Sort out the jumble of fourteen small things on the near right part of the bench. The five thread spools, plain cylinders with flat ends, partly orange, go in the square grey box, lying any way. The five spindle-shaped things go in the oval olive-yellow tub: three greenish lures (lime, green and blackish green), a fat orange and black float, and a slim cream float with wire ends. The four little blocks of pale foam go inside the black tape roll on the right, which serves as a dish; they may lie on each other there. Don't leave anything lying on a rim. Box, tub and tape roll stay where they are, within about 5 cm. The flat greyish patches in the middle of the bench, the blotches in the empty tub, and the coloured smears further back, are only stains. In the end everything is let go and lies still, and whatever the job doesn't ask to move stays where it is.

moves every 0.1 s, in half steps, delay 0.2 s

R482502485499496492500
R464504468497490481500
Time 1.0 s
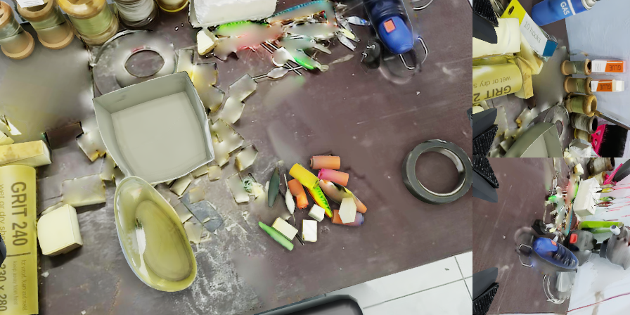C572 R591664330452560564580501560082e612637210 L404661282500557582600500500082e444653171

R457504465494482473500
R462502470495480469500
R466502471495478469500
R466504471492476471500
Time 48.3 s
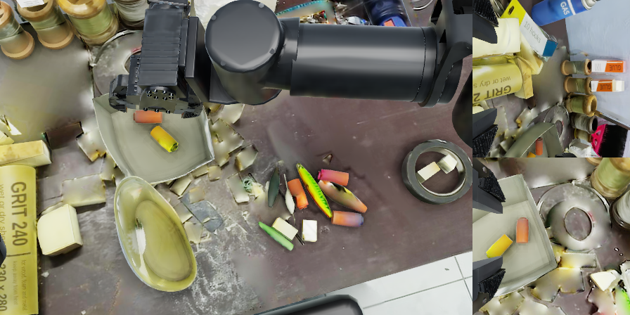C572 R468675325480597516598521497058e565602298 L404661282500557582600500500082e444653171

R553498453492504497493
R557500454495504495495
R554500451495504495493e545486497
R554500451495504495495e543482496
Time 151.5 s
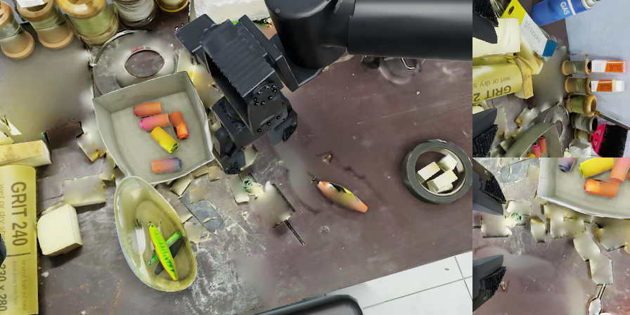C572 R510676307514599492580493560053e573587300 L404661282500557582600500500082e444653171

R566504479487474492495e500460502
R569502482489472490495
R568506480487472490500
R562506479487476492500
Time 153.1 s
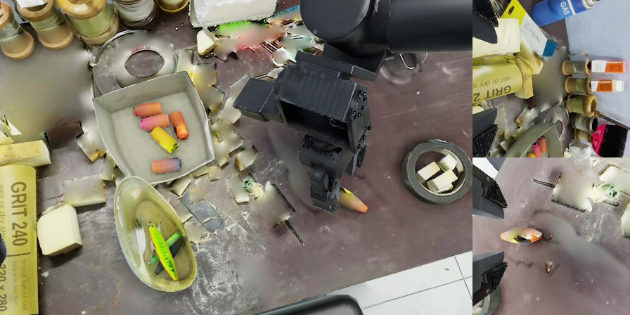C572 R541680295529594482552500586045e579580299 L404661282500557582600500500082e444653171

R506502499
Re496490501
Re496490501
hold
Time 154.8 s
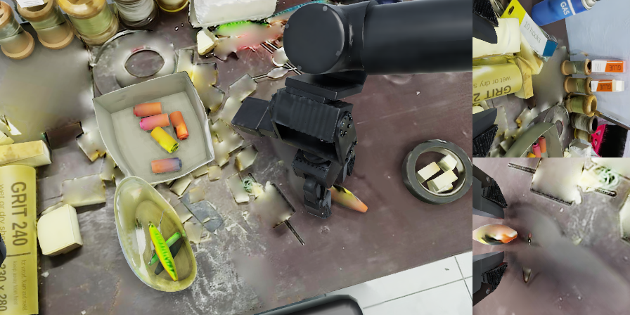C572 R540694296530594483550500587033e574588300 L404661282500557582600500500082e444653171

R500500500500500500489
R500500500500500500489
R500500500500500500489
R500484500
R500466500
R501436504
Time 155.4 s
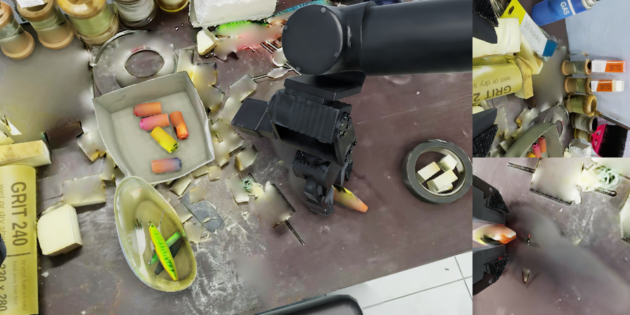C572 R540693296530594483550500587028e575586300 L404661282500557582600500500082e444653171

R503416505
R503444507
R503482507e498476500
R504500499e496490499
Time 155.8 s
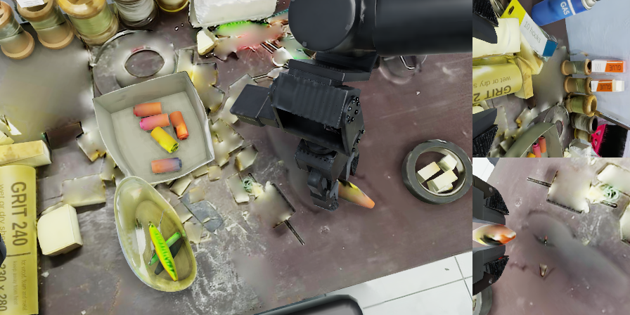C572 R539681296529594483550500587028e576579300 L404661282500557582600500500082e444653171

hold
hold
hold
R481482493498498502490
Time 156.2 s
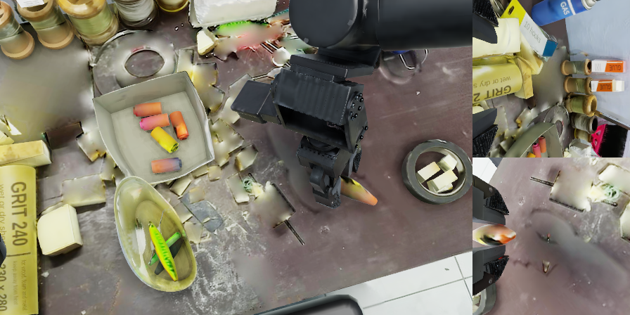C572 R540681296530594483550500587028e575576300 L404661282500557582600500500082e444653171

R464466487497496504490
R450460484495492509490
R446464482492488515490
R440468479489486519490
R438470479489484521490e486498502
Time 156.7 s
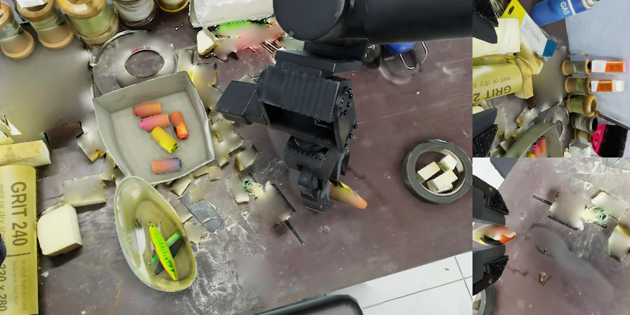C572 R532674292525595480545507589028e572574300 L404661282500557582600500500082e444653171

R436474478489482523490e486502502
R434474478489482523490
R433478474489482523490
R433482474489482523490
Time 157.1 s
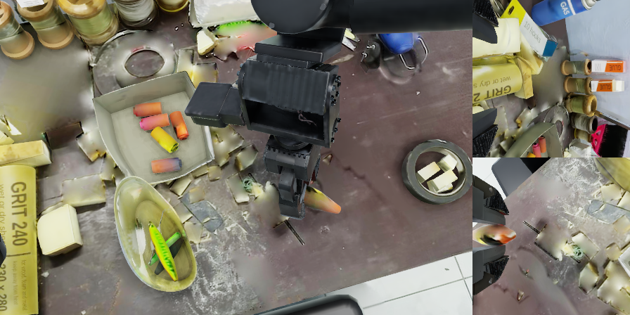C572 R518668287513596474530521593028e569576300 L404661282500557582600500500082e444653171

R431482472488484525490e486518502
R431482472490484525490e486514502
R433482474492482525490
R434486470490482525490
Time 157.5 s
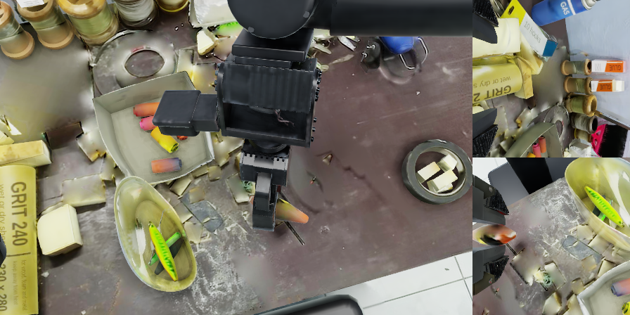C572 R506666283502595469517530594028e567581301 L404661282500557582600500500082e444653171

R432486468490484525490e486528500
R430486467490482525490e486516500
R433486472494482525490
R434486468494484525490
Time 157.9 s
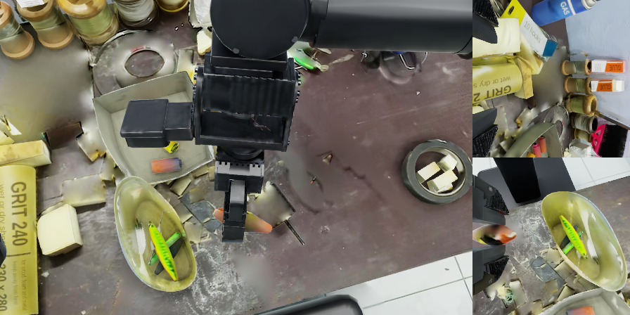C572 R491663278489592463497537593028e564587301 L404661282500557582600500500082e444653171

R434488468492484525490
R434488468492482525490e492498501
R436490468494484525490e494486501
R441498475498484524490
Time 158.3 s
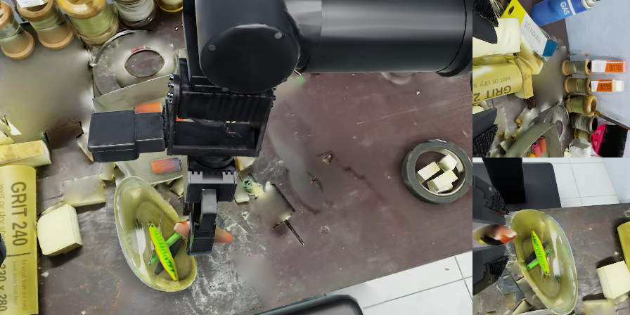C572 R479661272478587457481540590028e562590301 L404661282500557582600500500082e444653171

R447516476499488520490
R451532475498490514490
R474550482497494508490
R491552493
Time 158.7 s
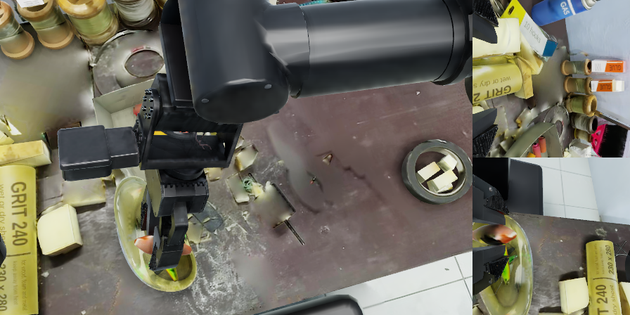C572 R467663268470584454467536587028e561592300 L404661282500557582600500500082e444653171

R502546498
R500536500
R500530500
R500526500
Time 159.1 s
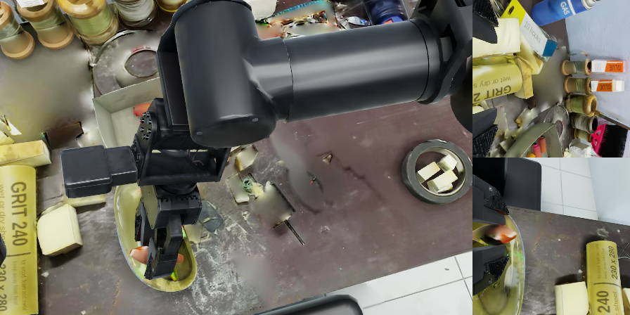C572 R466672267469583453466536587028e559596300 L404661282500557582600500500082e444653171

R500522500
R500516500
R502512500
R500512500
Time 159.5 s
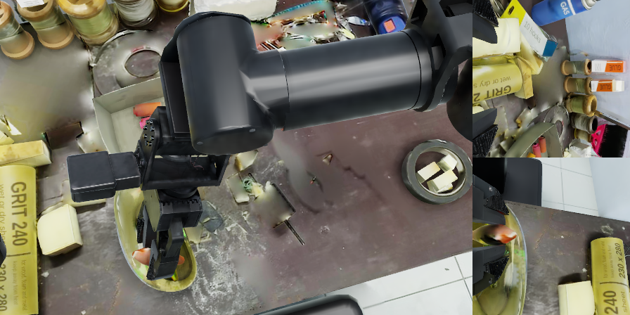C572 R466676267469583453466536587028e559598299 L404661282500557582600500500082e444653171

R500514502
R502514502
R502512500
R500508500
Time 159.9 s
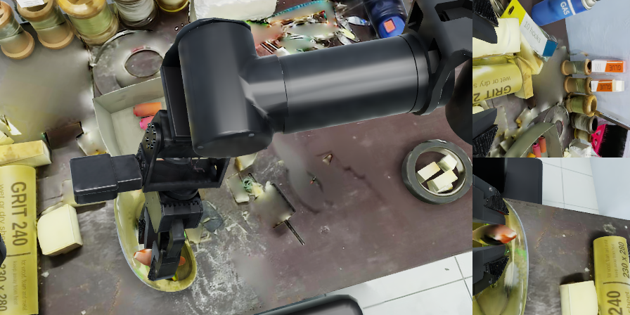C572 R466678267469583453466536587028e559599299 L404661282500557582600500500082e444653171

R500504502
hold
hold
hold
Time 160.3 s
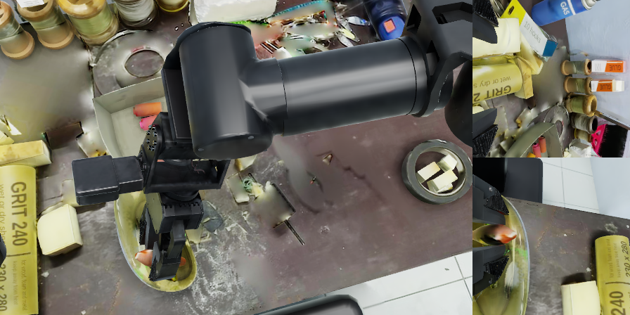C572 R466679267469583453466537587028e559600299 L404661282500557582600500500082e444653171

R500502502500500500514
R500502500500500500508
R500500500500500500505
hold
hold
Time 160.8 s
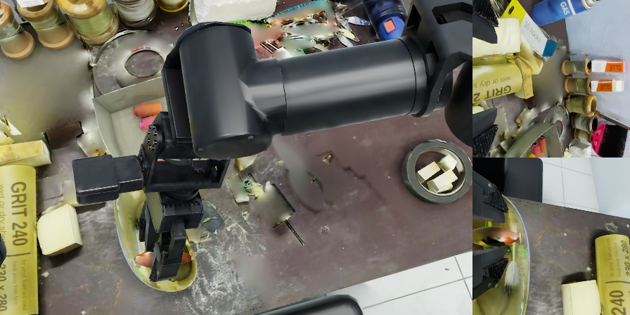C572 R466679267469583453466537587035e559600299 L404661282500557582600500500082e444653171

hold
R500468500
R500436500
R503402508
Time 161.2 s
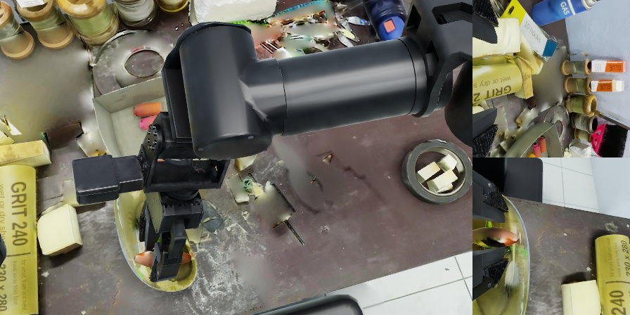C572 R467678266470582452466538586035e559598299 L404661282500557582600500500082e444653171

R510390514
R527418524504500503510
R542450532504500503510
R559476535500500498515
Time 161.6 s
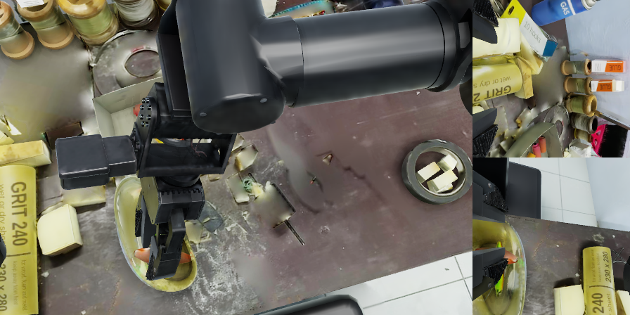C572 R469659268469582453466537586036e563591300 L404661282500557582600500500082e444653171

R560484533500500500511
R562492533502500500514
R564498532500500500510
R562496529500500500514
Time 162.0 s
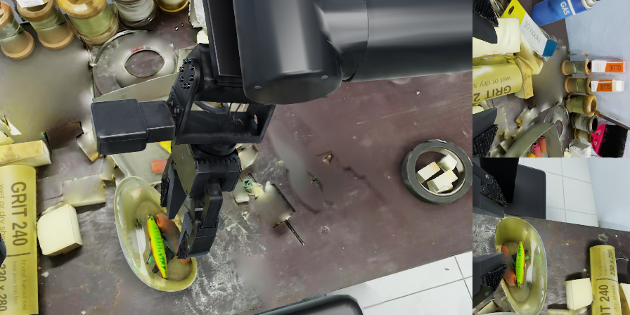C572 R481656275469583453466537587051e574586300 L404661282500557582600500500082e444653171

R564498530500500500510
R562496529500500500514e559502482
R564498532500500498510e558504480
R536498515500500500507
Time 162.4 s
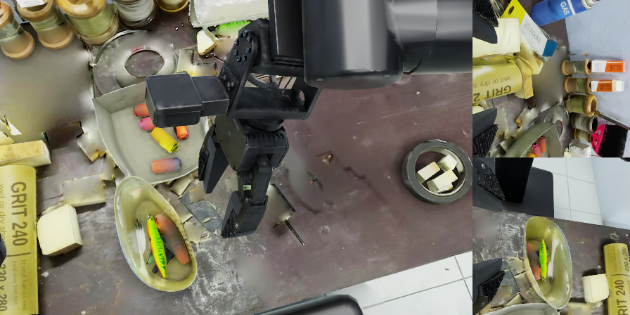C572 R494655282469583453466537587065e586584297 L404661282500557582600500500082e444653171

R530498515500500502510
R536498515500500500508
R541500520500502498506
R521498509
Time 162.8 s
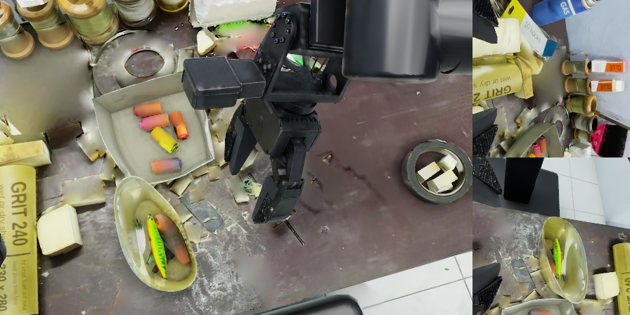C572 R503655286469582453466537587077e594584294 L404661282500557582600500500082e444653171

R519500509
R519498509
R521500511
R515498508
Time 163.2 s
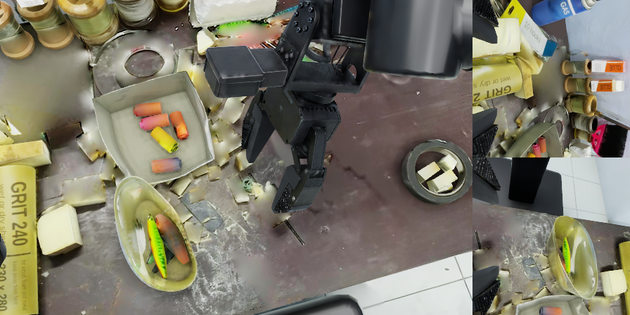C572 R507655288469583453466537587079e598583292 L404661282500557582600500500082e444653171

R513500506
R513500506
R513500506
R511498506
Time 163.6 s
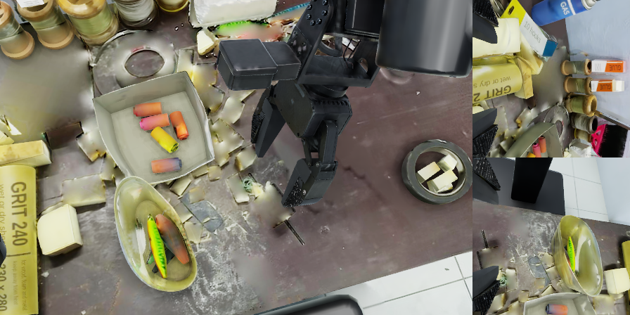C572 R509655290469583453466537586079e600583291 L404661282500557582600500500082e444653171

R511498506
R508500503
hold
hold
